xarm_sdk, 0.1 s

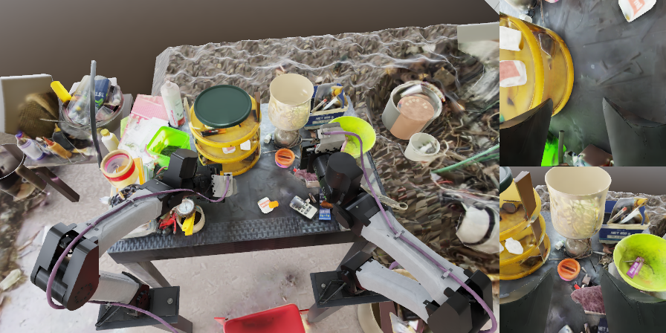R 319 -211 270, 99 8 -8, 8 -100 4, 54. L 311 61 127, 38 -70 -60, -84 0 -54, 60. Camera -162 -7 924, 55 -3 -84, -9 -100 -2
right.set_servo_cartesian([319.2, -211.0, 270.4, 153.1, -84.6, 31.5])
right.set_gripper_position(526)
left.set_servo_cartesian([311.3, 61.5, 127.2, -138.4, -36.3, -117.8])
left.set_gripper_position(585)

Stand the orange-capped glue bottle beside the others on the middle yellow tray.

right.set_servo_cartesian([311.9, -212.0, 285.2, 144.3, -86.3, 43.4])
right.set_gripper_position(524)
left.set_servo_cartesian([307.1, 26.0, 127.1, -141.0, -31.3, -127.3])
left.set_gripper_position(593)
